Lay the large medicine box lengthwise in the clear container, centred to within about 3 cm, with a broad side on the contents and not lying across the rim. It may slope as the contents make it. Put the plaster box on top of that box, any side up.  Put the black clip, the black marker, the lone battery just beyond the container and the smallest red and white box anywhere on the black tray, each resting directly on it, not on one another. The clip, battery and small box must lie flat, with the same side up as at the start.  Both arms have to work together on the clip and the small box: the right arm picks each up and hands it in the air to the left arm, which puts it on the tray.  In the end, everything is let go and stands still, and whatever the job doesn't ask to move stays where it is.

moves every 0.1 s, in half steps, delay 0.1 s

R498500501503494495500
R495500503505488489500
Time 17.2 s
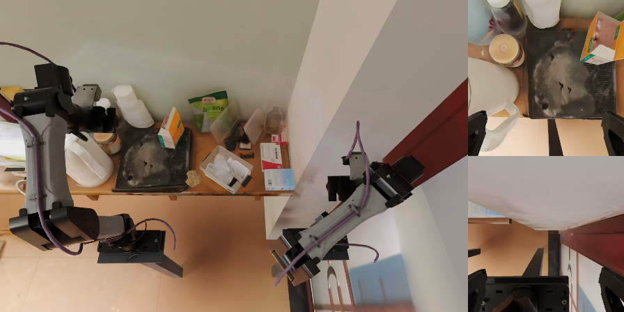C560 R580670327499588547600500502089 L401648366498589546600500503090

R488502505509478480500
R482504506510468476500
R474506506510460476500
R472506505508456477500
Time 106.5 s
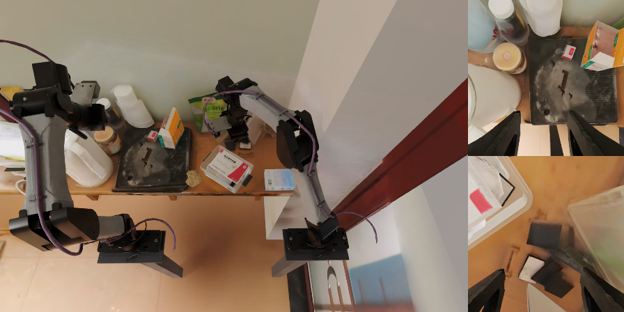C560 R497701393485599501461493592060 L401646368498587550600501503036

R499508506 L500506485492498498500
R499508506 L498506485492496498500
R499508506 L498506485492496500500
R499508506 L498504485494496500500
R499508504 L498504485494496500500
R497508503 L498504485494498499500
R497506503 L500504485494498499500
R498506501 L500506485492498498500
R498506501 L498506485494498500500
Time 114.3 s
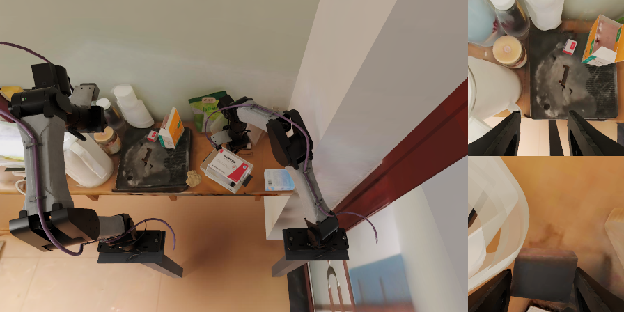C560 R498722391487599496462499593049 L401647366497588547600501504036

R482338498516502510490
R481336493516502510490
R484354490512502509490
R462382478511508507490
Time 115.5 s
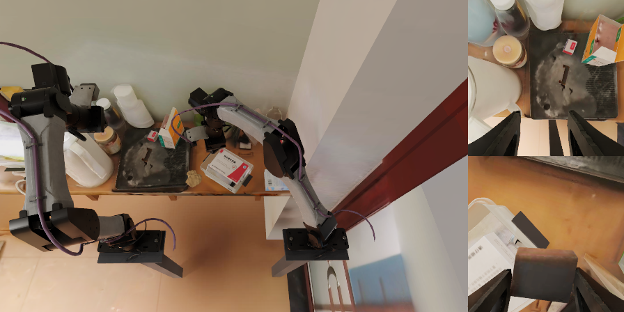C560 R478700377485599498473498596049 L401647366497588547600501504036

R402468481513530516490
R402472479512532518490
R409478475511532515490
R406480478512532519490
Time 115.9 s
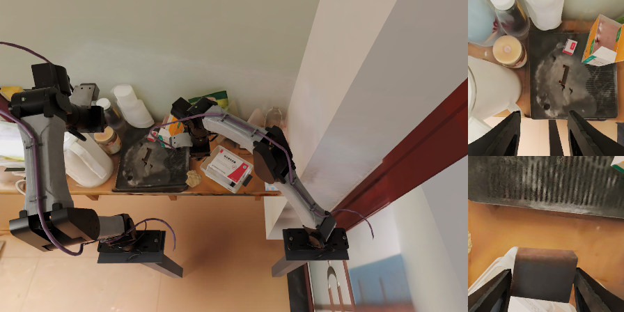C560 R465701371483599501484496599049 L401647366497588547600501504036

R402480479511532521490
R402480479511532523490
R402488481510532525490
R405496478508532527490
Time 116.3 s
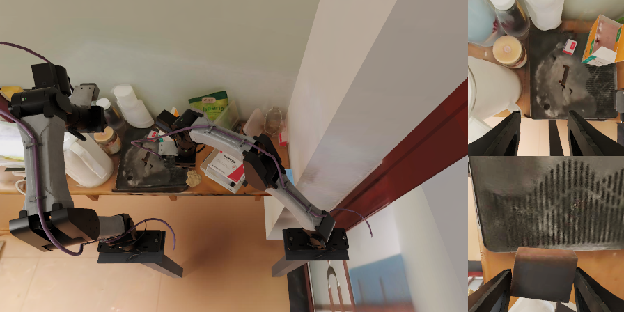C560 R453705364480598503496496600049 L401647366497588547600501504036

R422492489509528523490
R436500498509522521490
R449510508510518519490
R459512516510512517490
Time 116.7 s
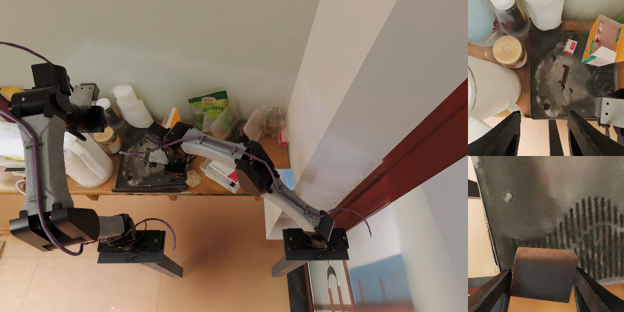C560 R445710359476597504507497600049 L401647366497588547600501504036

R465512516511508515490
R465502516511506515490
R465496516511504515490
R467494516511504515490
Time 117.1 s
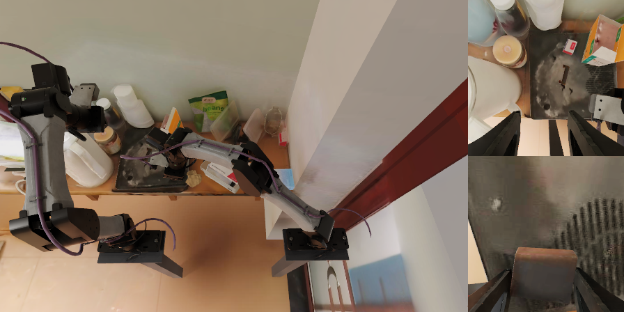C560 R444715359476597506510497599048 L401647366497588547600501504036

R467494514509502513490
R469494515509502513514
R470492513509502513511
R472492512508502510510
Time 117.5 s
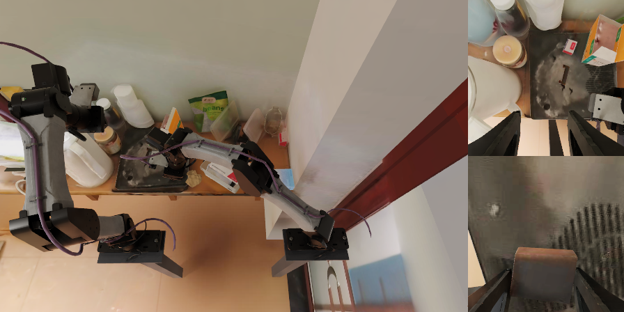C560 R443716360474596507511496599053 L401647366497588547600501504036

R477492509508502508500
R477490509508502508500
R477492509506502508500
R477492509506502508500
R477490509508502508500
R488480514509502506500
R499468518512502503500
R501458519512502503500
R500446515509502504500
R510418519513502505500 L517508506498504500484
R521392524515502506500 L534516513496510499484
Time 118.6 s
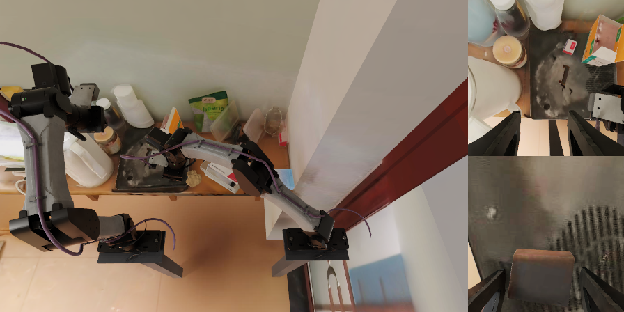C560 R443716360474596507511496599058 L401647366497588547600501504033

R525382525517504506500 L537518516496510499491
R532366537519504513530 L554530524494514499500
R538362545522504518530 L562542530492514498500
R536372546522504520517 L564546533490516498500
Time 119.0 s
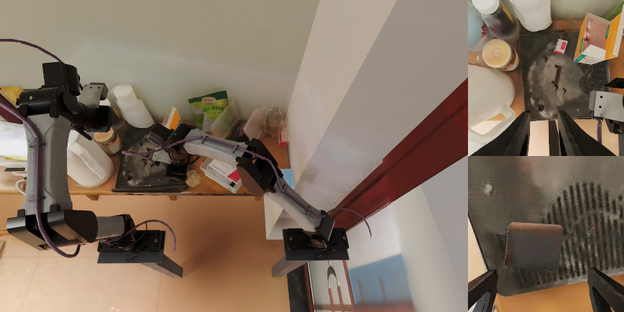C560 R449710361478597508512494599079 L407648367501588547600501497021

R535382548521500522500 L567548536492514498500
R536396546521496522500 L569546538494512499500
R541404541520494519500 L573548537494514499500
R557414537518492511500 L577548540496512499500
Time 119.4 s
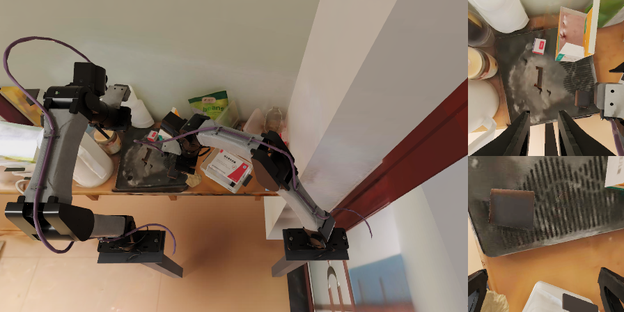C560 R458702365474596512514492599088 L419654371507590543599499486021

R571426530516488504500 L575550540498510501500
R572434524515486500500 L577548538500510502500
R574436517513486499500 L577548538501508502500
R573434512513486499500 L577548540501506502500
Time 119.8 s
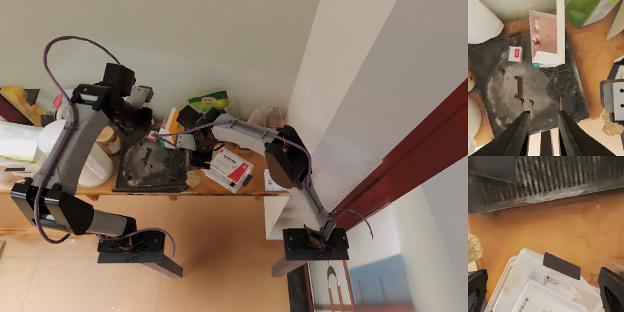C560 R471700368478597511511491599088 L432659375511591541597499477021

R574436508513486499500 L575548540501506502500
R575440505511488499500 L577550540503504503500
R576444503509490498500 L577550538505504503500
R576450501509492498500 L577550536508504502500
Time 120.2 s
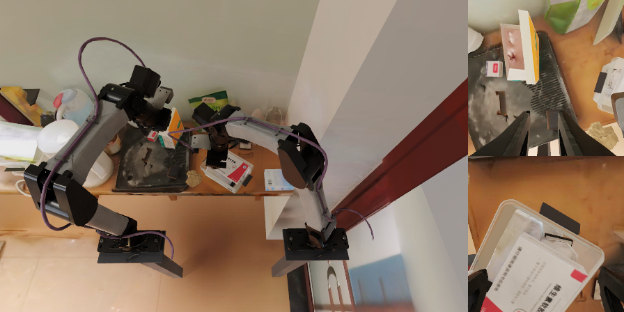C560 R485699368484598508506493600088 L444665380512591541596500471021

R579452499507494498500 L579550537508502502500
R579454497507494498500 L579550539510500502500
R577454497509494498500 L579550539510500501500
R578456493509494498500 L579550539512498501500
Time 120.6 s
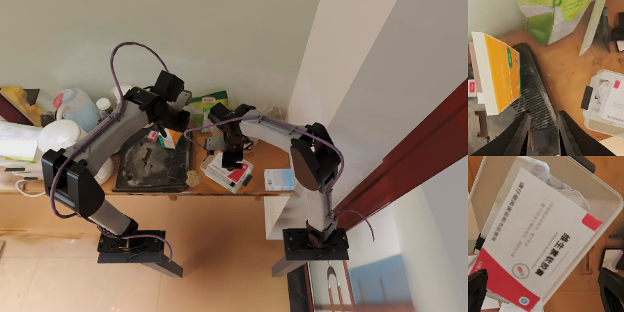C560 R499700366490599504504497600088 L457671384513589543594502466021

R578458493509494498500 L579550539513496499500
R578460493509496498500 L579552537513496499500
R578462493509496498500 L579554537515494498500
R579466491509494498500 L579554539517494498500
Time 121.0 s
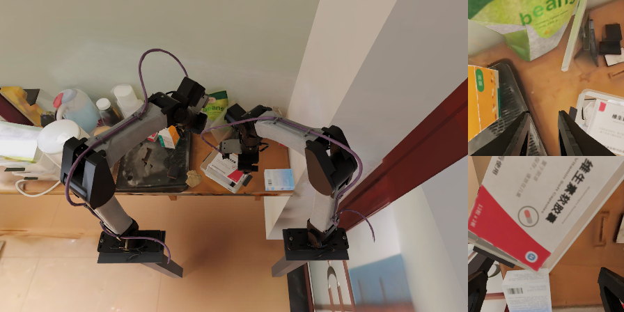C560 R512699362494600501504500600088 L469677389514587547594503465021

R579466489509494498500 L577552538517492496500
R579472489509492498500 L575558540517492496500
R580474487509492498500 L572562541517490496500
R578478487509492496500 L570562542517490496500
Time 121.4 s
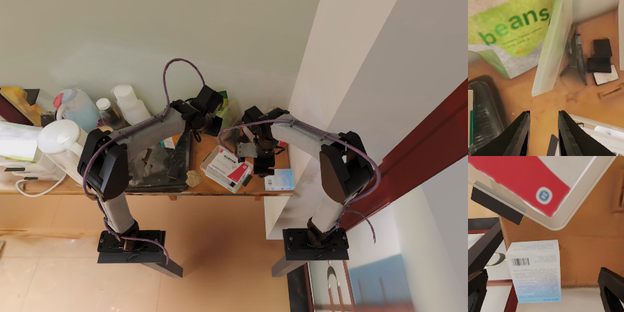C560 R526700359497600498504502600088 L481685393515584553594504466021

R568488491509490498500 L558564539516490496500
R555494495509490498500 L546556538514492495500
R543498501510490501500 L536546536514492495500
R531496508514492502500 L531540531512494495500
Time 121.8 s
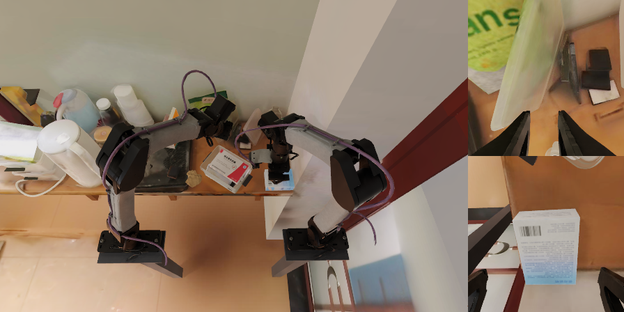C560 R538703354501600494503506600088 L488695398514581557595505469021

R519488515516492504500 L526532521509494496500
R507486520517494504500 L523532516507496498500
R500488525517494504500 L518530511
R498492524517496504500 L516532510
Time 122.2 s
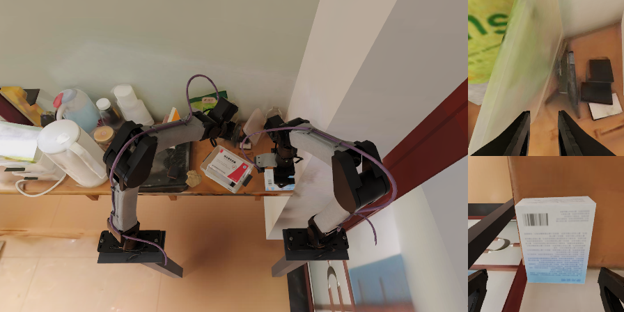C560 R542706352501600492501508600088 L490698401515579559596504471021

R498492524517496504500 L515534508
R498492524516498502500 L515534508
R498492524516498502500 L513534505
R496492524516498502500 L513532505
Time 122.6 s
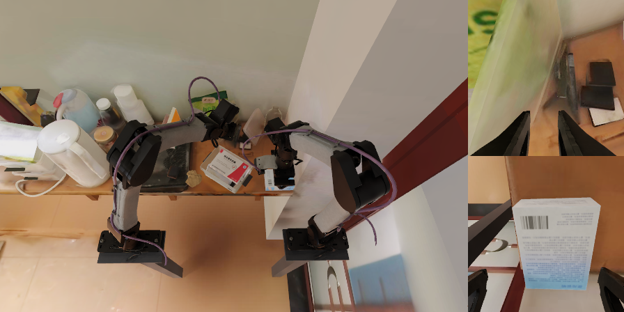C560 R542708352501600494500506600088 L491701402515579560596504471021

R497490522514498502500 L512526503
R497486522514498502500 L510522502
R496482524514498503500 L508518502
R497482522512498503500 L508518500
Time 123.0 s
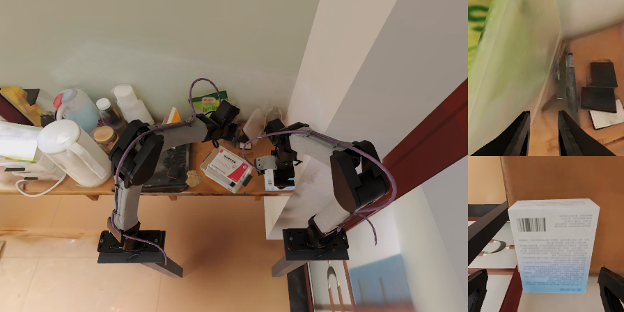C560 R542709353501600495500505600088 L492702403515578560596504471021

R497482520512498501500 L508520500
R497482520512498501500 L508520500
R497482520512498501500 L508520500
R498482518510498501500 L506520500
R498482518510498501500 L506520500
R498482518510498501500 L506520500
R498482518510498501500 L506520500
R498482518510498501500 L506520500
R498482518510498502500 L507518498
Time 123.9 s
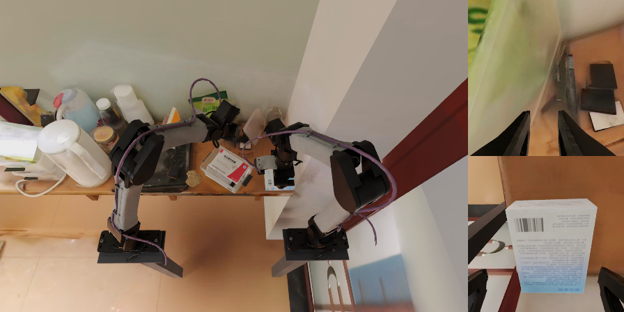C560 R542709353501600495500505600088 L492703403515578561596504471021

R496482517510498502500 L507514498
R494482515510498502500 L504512499
R494482515510500502500 L504514499
R494482515509500504500 L504514499
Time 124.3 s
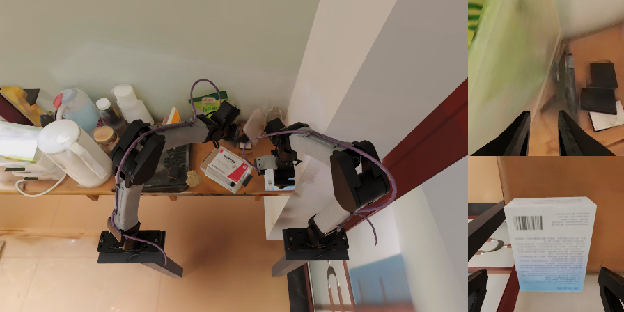C560 R542709353502600496499504600088 L492703403515578561596504471021

R494482515509500504500 L504514499
R494482515509500504500 L504514499
R492484515507500504500 L504514499
R492484515507500504500 L502512499
R492484515507500504500 L502508499
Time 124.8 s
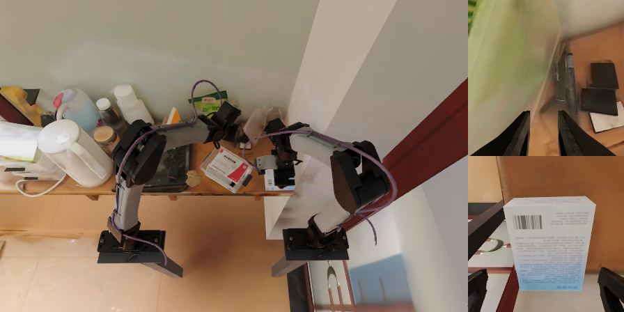C560 R542709353502600496499504600088 L493704403514578561596505472021

R495484513507500504500
R495484513507500504500
R495486511507500504500
R496488509505500503500
